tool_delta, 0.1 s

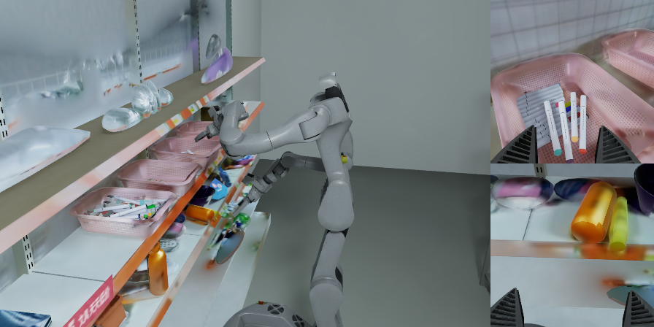R -43 1033 2108, -64 76 12, 19 0 98, 119. L -216 644 2138, -56 57 60, 74 0 68, 70. Base. Camera 803, 0 34 94, 100 0 0

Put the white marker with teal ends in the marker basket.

R500500500500500500500 L496496494500500501502 B500500500
